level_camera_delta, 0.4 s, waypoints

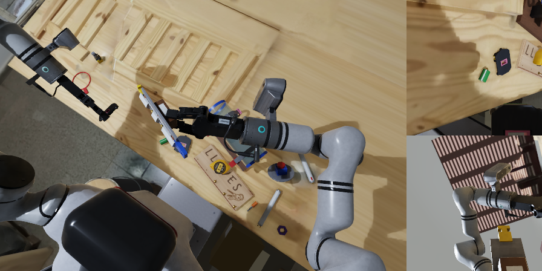R -96 390 114, -98 -13 15, -17 94 -29, 29. L -360 556 188, 44 75 -50, 65 -65 -39, 53. Camera 763, -10 97 20, 99 10 0

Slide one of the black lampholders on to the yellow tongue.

R518522472534498488471 L564440471491517465459
